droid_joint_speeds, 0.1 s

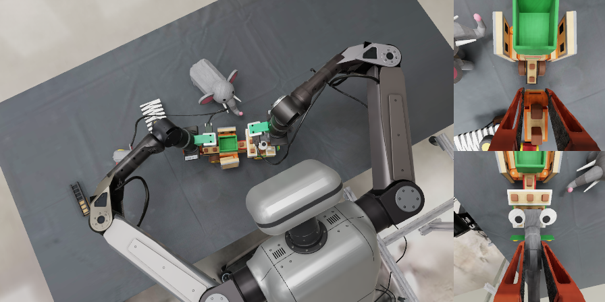R joints 48 149 -46 2 -89 37, 320 -129 224, 4 1 -100, 91 -41 3, 23. L joints -33 151 -77 -5 72 43, 419 96 138, -14 -30 -94, -91 42 0, 31. Camera 151 139 1281, 18 -10 -98, -49 -87 0

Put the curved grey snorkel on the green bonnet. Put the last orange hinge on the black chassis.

[-0.07, -0.02, 0.00, -0.03, 0.03, -0.03, 0.90, 0.00, 0.00, 0.00, 0.00, 0.00, 0.00, 0.81]
